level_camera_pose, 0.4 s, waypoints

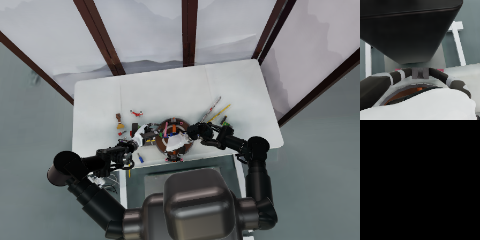R -51 1144 235, 0 82 -58, -100 1 1, 22, tips -30 132 183, -35 170 191, -34 130 137, -57 133 135, -75 133 133. L -108 1019 354, 92 -6 38, -29 52 80, 26, tips 47 129 182, 54 170 190, 48 129 136, 70 130 131, 89 132 128. Camera 1244, -1 93 36, 100 2 0
R487786309500582442400501501022t500500500i500500500m500500500r500500500l500500500 L473755339592494538471552580026t500500500i500500500m500500500r500500500l500500500

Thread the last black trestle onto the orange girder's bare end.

R487786310503584446400503499000t500499500 L473755339592494538471552580027t500501500
